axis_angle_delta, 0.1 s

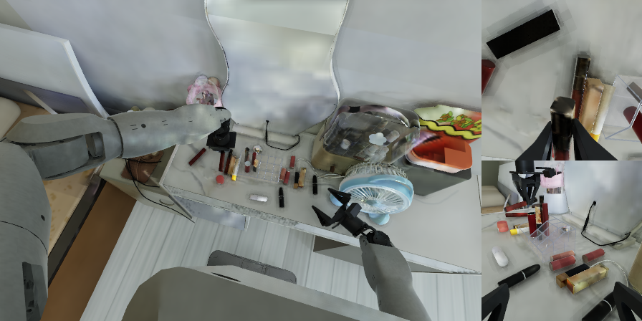R 429 -157 95, 49 87 -6, 87 -49 0, 89. L 526 247 87, -1 0 -100, 17 -99 0, 18. Base. Head 15 66. Camera 142 72 931, 39 10 -92, 26 -96 0

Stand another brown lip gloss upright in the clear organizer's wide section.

right rotation: -0.72 0.29 -0.64 0.1; gripper: 8.9
left position: -0.7 -0.4 2.2; rotation: 0.21 -0.93 -0.32 8.6; gripper: 1.2
base: 0.0 0.0 0.0
